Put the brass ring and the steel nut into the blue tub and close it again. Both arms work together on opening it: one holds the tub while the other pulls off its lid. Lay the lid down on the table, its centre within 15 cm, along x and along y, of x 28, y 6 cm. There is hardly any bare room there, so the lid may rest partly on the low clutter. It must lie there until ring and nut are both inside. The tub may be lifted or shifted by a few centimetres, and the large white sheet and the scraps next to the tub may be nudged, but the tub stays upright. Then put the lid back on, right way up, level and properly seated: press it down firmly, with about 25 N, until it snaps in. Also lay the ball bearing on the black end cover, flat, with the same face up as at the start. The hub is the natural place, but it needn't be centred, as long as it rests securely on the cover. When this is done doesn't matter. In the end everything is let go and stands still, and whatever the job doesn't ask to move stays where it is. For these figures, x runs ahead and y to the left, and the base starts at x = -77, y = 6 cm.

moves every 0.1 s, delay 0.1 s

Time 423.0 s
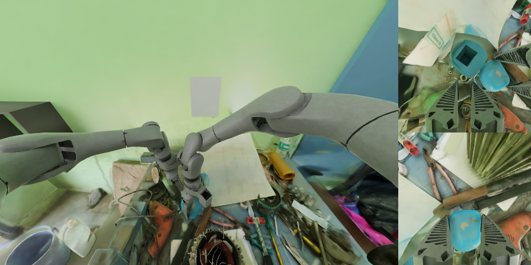C530 R497670334502600499429501430095e560539321 L475661363519598507536500407039e408541308 E500530

R503510502 L508530502500504500500
R502512502 L509528500500504500500
R500513502 L508522500
R499513502 L506518499
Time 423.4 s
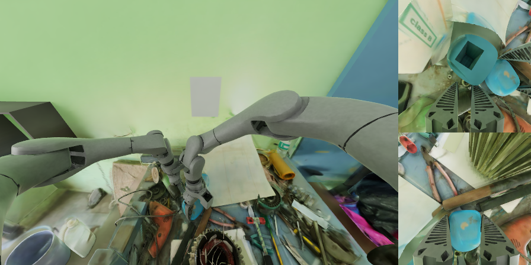C530 R498673335502600499429501430095e560542321 L477671366520598507531501405039e411545310 E500530

R499511501 L504513498
R500508500 L503510499
R500506500 L502506500
R501506500 L502504500
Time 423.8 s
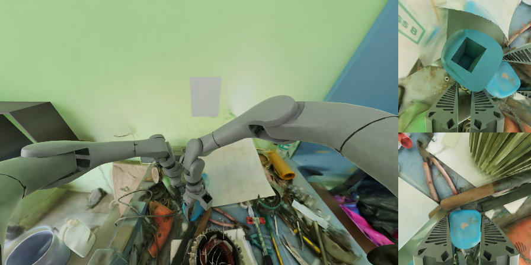C530 R498676335502600499428501430095e559544320 L479676365520598506531500405039e413547311 E500530

R501504500500501500514 L501503500500500500473
R501503499499501499512 L501502500500500500473
R501503499499501499511 L501501500500500500487
L501501500500500500488
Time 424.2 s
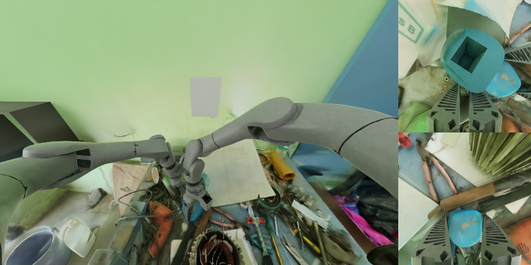C530 R498677336502600499428501431104e559545320 L479676366520598507531500405026e413548311 E500530

L501501500500501501488
hold
hold
L498501498
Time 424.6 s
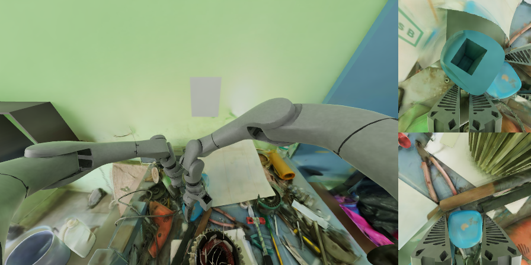C530 R498678335503600498428501431105e558545320 L480676366520598507531500405026e414548311 E500530

R500499501 L498501498
R500492501 L497496498
R500485500 L495492498
R500472502 L492483497500499500495
R500463503 L491475498
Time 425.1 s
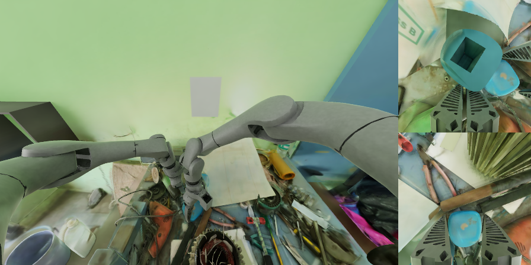C530 R498674334503600497428500431105e559543321 L478674365519598506531500405010e413547311 E500530

R503455507506499506500e534466504 L488463498
R500500500500500500500 L500500500
R500500500500500500500 L500500500
R497498495 L501501496
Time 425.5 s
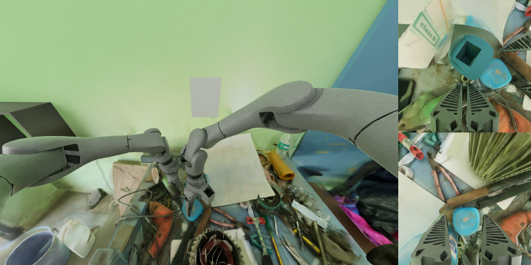C530 R496663335501600499428500431105e561533321 L473665364519598507532501405010e406540308 E500530

R498492501 L499493500
R498496505 L501496500
R498497504 L502497500
R498497504 L502497500
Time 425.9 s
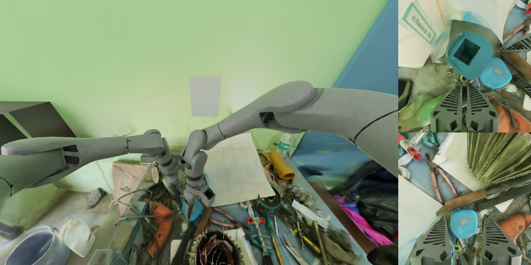C530 R499666332501600498428499430105e564537322 L475669364519598507531501405010e409543308 E500530

R498497504 L503497500499500500505
R498498503 L503499501499500500505
R499499502 L505501502500500500512
L506503502500500501511
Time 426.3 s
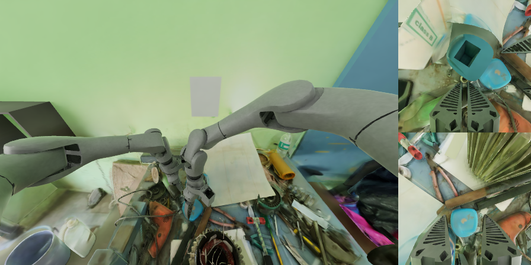C530 R498665333501600499428500430105e564536322 L476668364519598506531500405015e410543309 E500530

L507504503499499501517
L507504504499499501513
L507507503500499500510
L506509501500500500505
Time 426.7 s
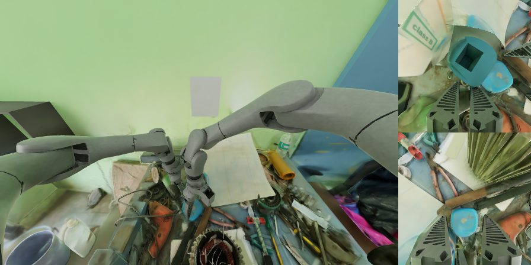C530 R498665333501600499429500430105e564536322 L478669365518598506532500405033e413544311 E500530

L504512500e509501505
L504512501e509500505
L504508505
L504507505
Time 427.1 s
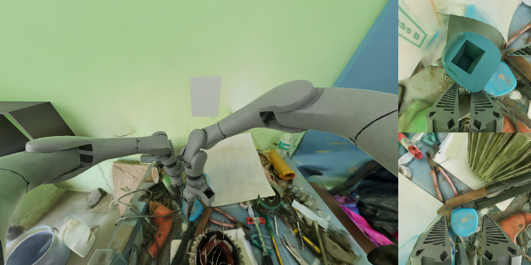C530 R498665334500600499428500430105e564536322 L479674365518598505532499405035e415545312 E500530

L503507501
L502506501
L502504501
L501504501
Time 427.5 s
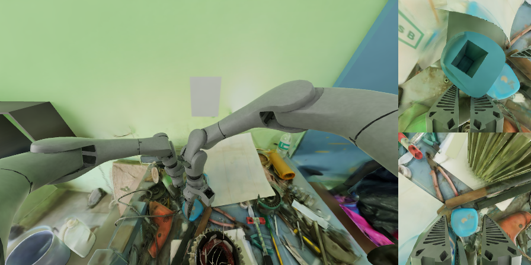C530 R498665334500600499428500430105e564536322 L480676365518598505533499405035e416546313 E500530

L501503502
L500502502
L500501502
hold
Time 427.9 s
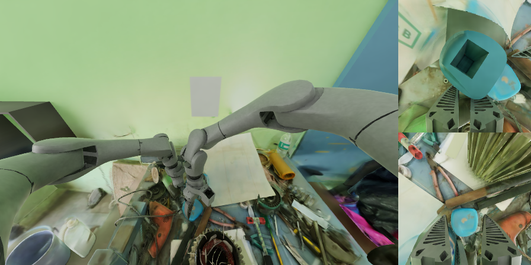C530 R498665334500600499428500430105e564536322 L480677365518598505533499405035e417547313 E500530

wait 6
L500498500
L500497500
L500496501
L500497500500500500496
L499498500
hold
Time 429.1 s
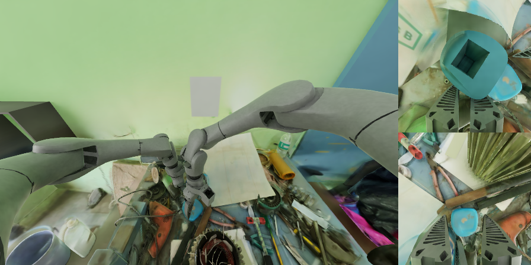C530 R498665334500600499428500430105e564536322 L480677366518598506532499405033e417547313 E500530

L499499500
L499501499
L500502499
hold
hold
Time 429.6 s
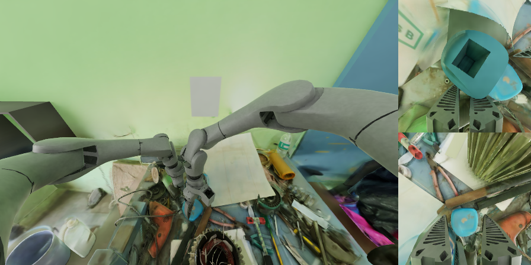C530 R498665334500600499428500430105e564536322 L480677366518598506532500405032e417547313 E500530

hold
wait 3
L500500499500500500481
L500500500500500500481
L500499500500500500486e502496501
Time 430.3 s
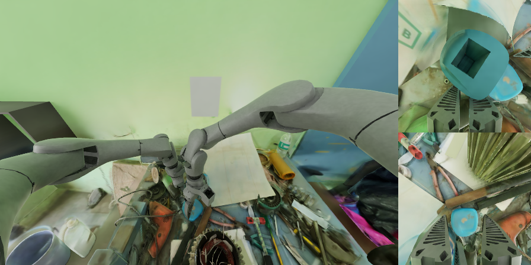C530 R498665334500600499428500430105e564536322 L480677366518598505532499405027e417547313 E500530

L500499500500500500486
L500499500500499500486
hold
hold
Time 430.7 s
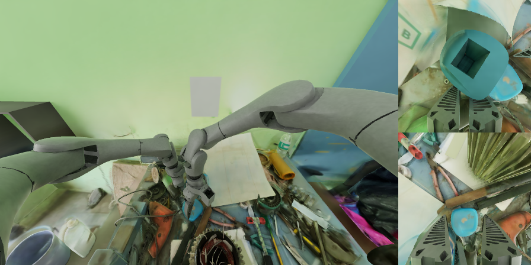C530 R498665334500600499428500430105e564536322 L480677366518598505532499405027e417546314 E500530

hold
hold
R501496500501500501500 L500498500
R501493501502500502500 L499497500
R503485503504500504500 L499494500
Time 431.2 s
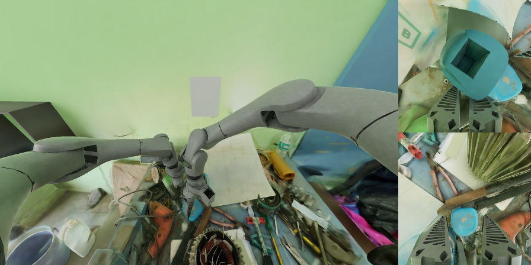C530 R498664334500600500429500430105e566535322 L480677366518598505533499406027e417546314 E500530

R504479504506500506500 L499492500
R505475505507500507505 L497488500
R506474506508501507505 L496484499
R505477505507501506505 L494479498
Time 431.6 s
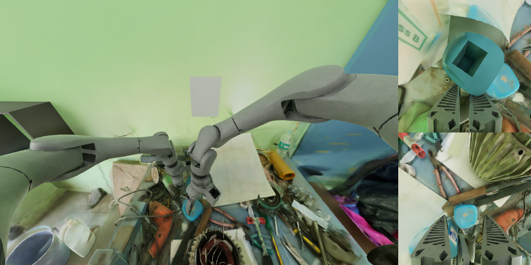C530 R499657335492599508429500430108e575529321 L480674366518598506533499405027e416544313 E500530

R504480504505500505500 L492475498
R503487502503500503500 L489467498
R502493501 L488462497
R502497500 L488459498
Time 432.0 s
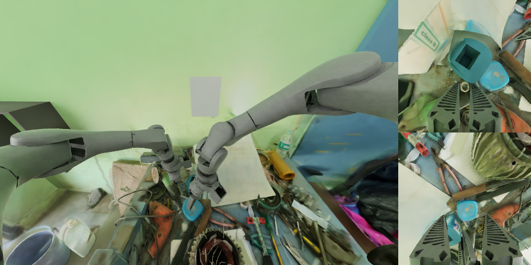C530 R500650337486598515429500430111e584524319 L477664364518598505532499405027e412538311 E500530

Re505502499 L488459498
Re504503499 L494462499
R502502497 L500466501
R502502496 L510472503501498499490e503481501
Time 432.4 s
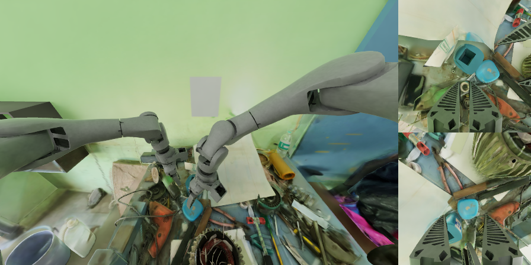C530 R500649338485598516428501430111e585524319 L474650363518598505533499406027e407530308 E500530

R501502496 L516477505501495498490e507485504
R501501497 L525481511502494499490
R501501498 L531486513502493499490
L536493508501493499490
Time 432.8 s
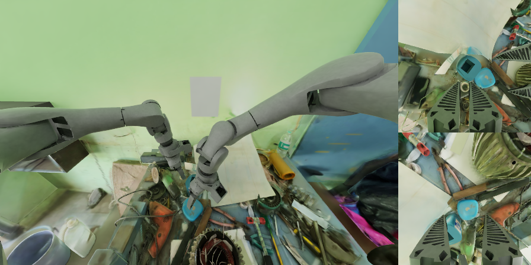C530 R501650337486598515428500430111e585525319 L481640366520598508540500408027e410527310 E500530

L536497506500493499490
L530506504500495499490e522502513
L524511504500497499490e519498510
L514511508
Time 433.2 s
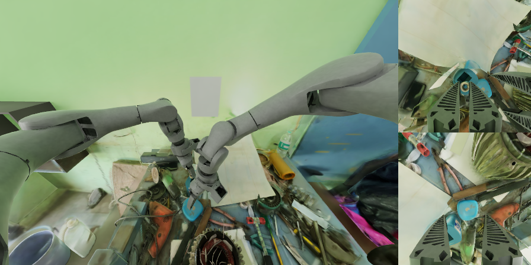C530 R501650337486598515429500430111e585525319 L494641368520597510547499412027e418530315 E500530

L507515506
L502516501
L502511500e505491502
L502505501e504488501
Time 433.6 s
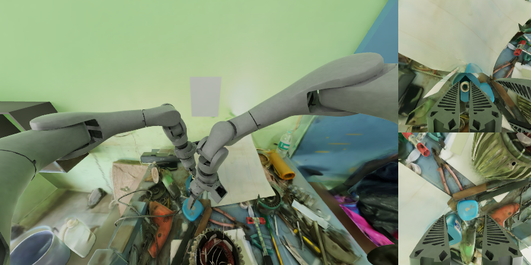C530 R501650337486598515429500430111e585525319 L496647368521597510548499412027e421531317 E500530

L503494509
L502495506
L501498502
L501498502
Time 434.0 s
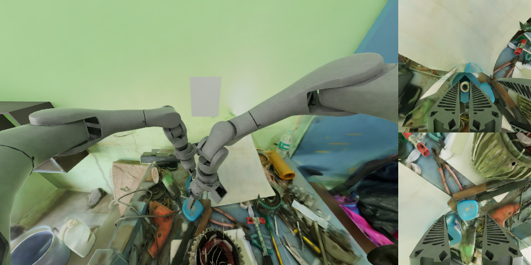C530 R501650337486598515429500430111e585525319 L496648369521597510548499412027e422529317 E500530

L500498502
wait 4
L500501500
L501503500
L500508500
L500512500e505495502
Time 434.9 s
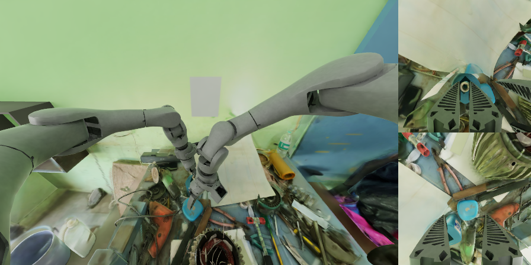C530 R501650337486598515429500430111e585525319 L497647370521597511548499412027e422529317 E500530

L501514499500499500490e507494502
L504508503
L502505503
L500504499
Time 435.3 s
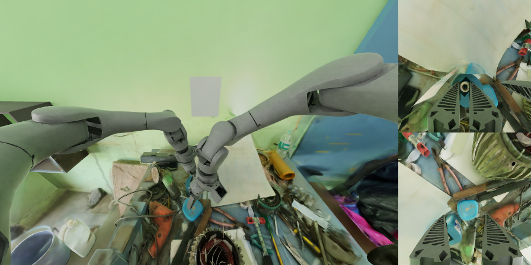C530 R501650337486598515429500430111e585525319 L497652370521597512549500413027e424528318 E500530

L500503498500500500514
L500502498500500500511e503495501
L500502498500500500509e503494501
hold
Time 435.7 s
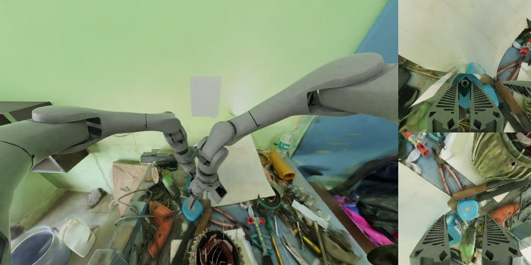C530 R501650337486598515429500430111e585525319 L497653370522597512549500413035e424528318 E500530

hold
L499501498
L499500498
L499499499
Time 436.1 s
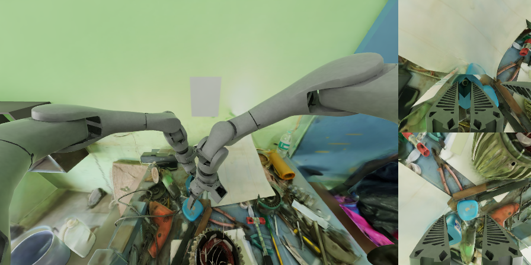C530 R501650337486598515429500430111e585525319 L497653370522597512549500413035e424527318 E500530

L500489499
L500480500
L492476502e492481494
L483478503502499498500e483481489
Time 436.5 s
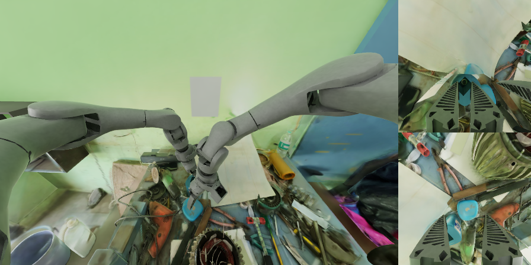C530 R501650337486598515429500430111e585525319 L497648370521597512549500413035e423524317 E500530

L472486504503499495500
L465492505504498493500
L458497505504498493495
L458497504504498493495
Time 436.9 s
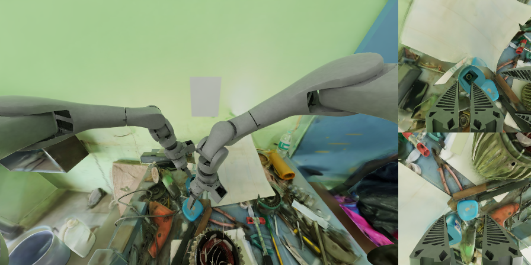C530 R501650337486598515429500430111e585525319 L486644371527595516549500413035e411521310 E500530

L459498504504498493493
L461499504504498492500
L472507505503498493500
L482514506502498495500
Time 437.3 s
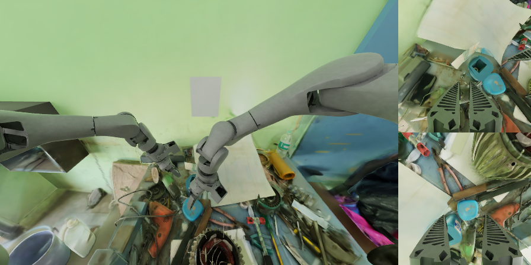C530 R501650337486598515429500430111e585525319 L471645373535591521551501414028e398523299 E500530

L496525506
L506532507e508522511
L511533506e511523515
L512534502
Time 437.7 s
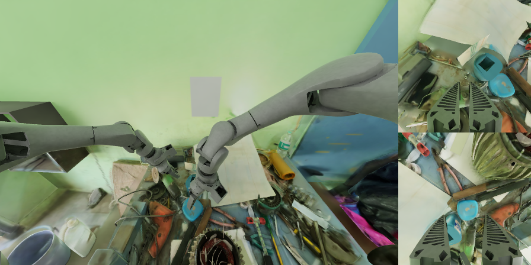C530 R501650337486598515429500430111e585525319 L470653376538590523552500414028e398528299 E500530

L508524502
L506514503
L502507502
L501502501
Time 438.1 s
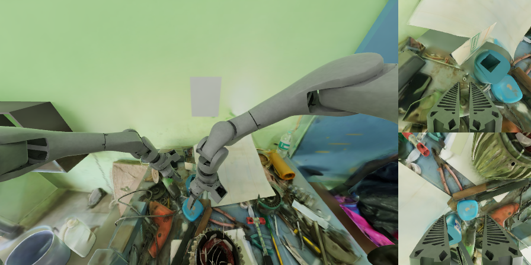C530 R501650337486598515429500430111e585525319 L473662377538590522552499414028e401533303 E500530

hold
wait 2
L501504502
L502507502
L505515503
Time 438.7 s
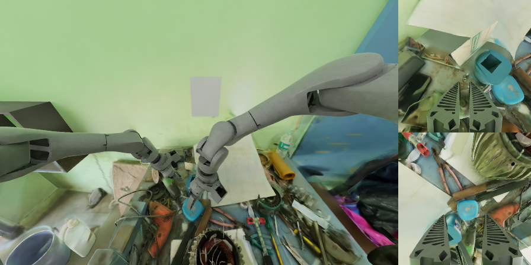C530 R501650337486598515429500430111e585525319 L473663377538590523552500414028e402534304 E500530

L508522505
L510525505
L510525504
L508521503
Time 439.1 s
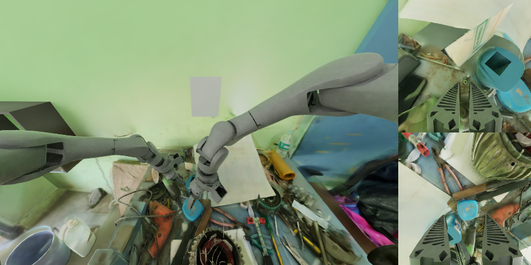C530 R501650337486598515429500430111e585525319 L476670380538590523552500414028e406538307 E500530

L507517503
L505512502
L504508502
L503505502
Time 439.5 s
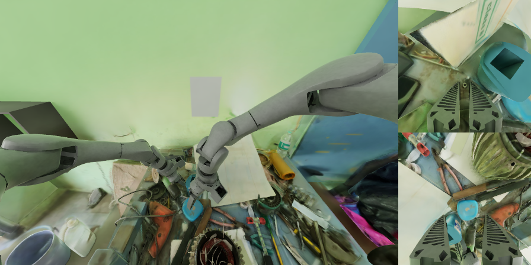C530 R501650337486598515429500430111e585525319 L478677380538590522552499414028e410542309 E500530

L502503502
L500500500 B500500500
L500500500
hold
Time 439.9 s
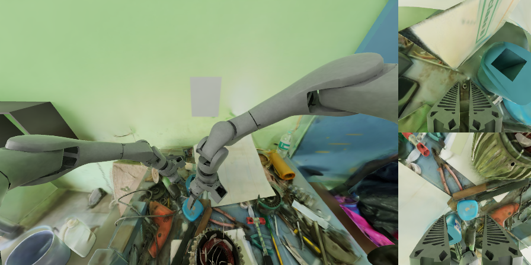C530 R501650337486598515429500430111e585525319 L479677381538590523552500414027e410543310 E500530

L498500501
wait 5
L501500500
hold
L502500500
L501500500500500500473
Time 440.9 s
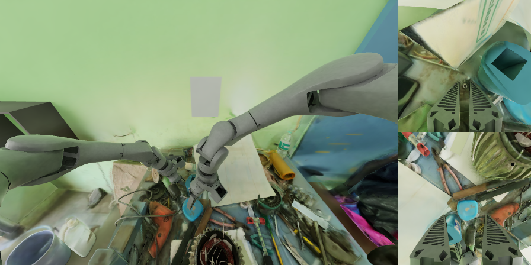C530 R501650337486598515429500430111e585525319 L479677381538590523552500414027e410543310 E500530

L501500500500500500473
L500500500500500500490
L500500500500500500490
L500500500500500500490
L499498500
L499495499
L494487497
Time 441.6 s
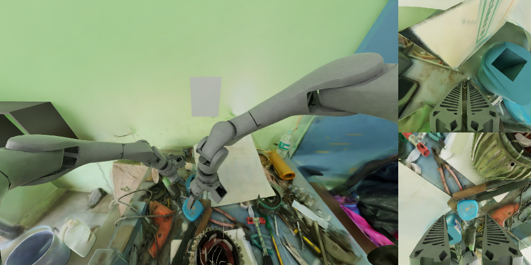C530 R501650337486598515429500430111e585525319 L479677381538590523551500414011e410542310 E500530

L490480494
L484469492
L481461490
L480456490
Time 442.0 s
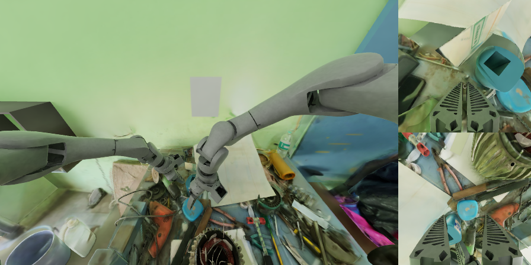C530 R501650337486598515429500430111e585525319 L475668378538590522551500414011e405537306 E500530

L480455490
L485458491
L490462491e483487479
L503468492497494503490e496491494
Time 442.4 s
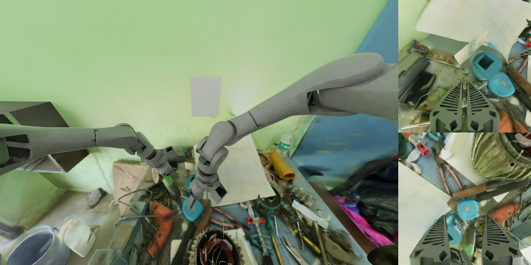C530 R501650337486598515429500430111e585525319 L470651375538590523551500414011e398528299 E500530

L510478489493489506490
L524487488490485509490
L534489493490482511490
L543493494489481513490
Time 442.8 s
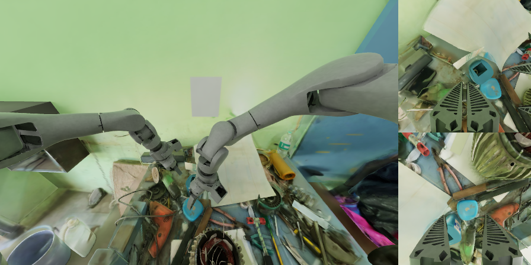C530 R501650337486598515429500430111e585525319 L476642372528594520566496425011e403525303 E500530

L549496493488480514490e579485550
L546500496489482513500e582483542
L543501501492483512500e581483532
L528508506497491507500e554492518
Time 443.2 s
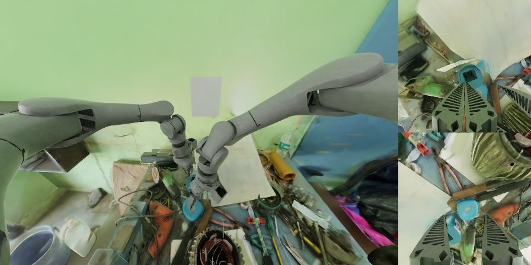C530 R501650337486598515429500430111e585525319 L490644367510599509583496444000e423522317 E500530

L500500500500500500500
L500500500500500500500
L502499502
L505500502
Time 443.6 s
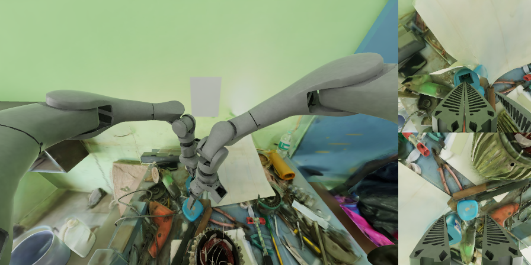C530 R501650337486598515429500430111e585525319 L494645368506599508585498448000e433520320 E500530

hold
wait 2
L496500502500503500514
L492501504501505499506
L483503507502512498508
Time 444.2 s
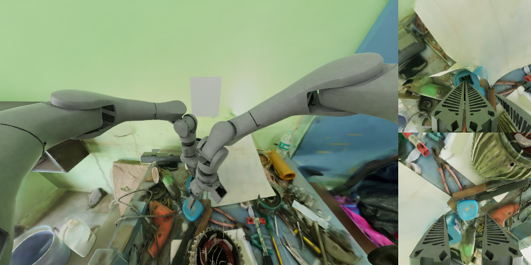C530 R501650337486598515429500430111e585525319 L494645370506599509584499446004e434521320 E500530

L475505509502518497500
L469507507502520496508
L467508506501521496507e474494489
L467508507502522496511e478488488
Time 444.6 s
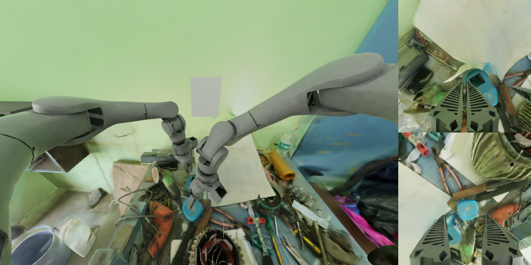C530 R501650337486598515429500430111e585525319 L485646376513599511568500427010e426522318 E500530

L470501515504524495508
L478503514503519495508
L486510510502513496505
L496519508501506498500
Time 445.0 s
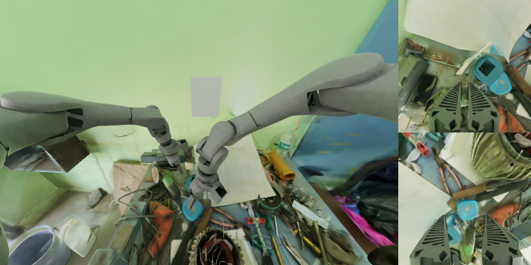C530 R501650337486598515429500430111e585525319 L474650380520597510546500411019e419520315 E500530

L503525504
L506527500
L505525500
L503518501
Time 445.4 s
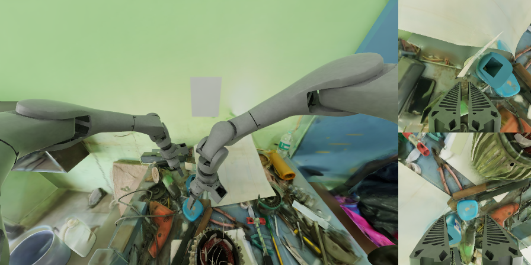C530 R501650337486598515429500430111e585525319 L475659382522597510543499410020e421525316 E500530

L502512501
L500506501
L500503500e497505499
hold
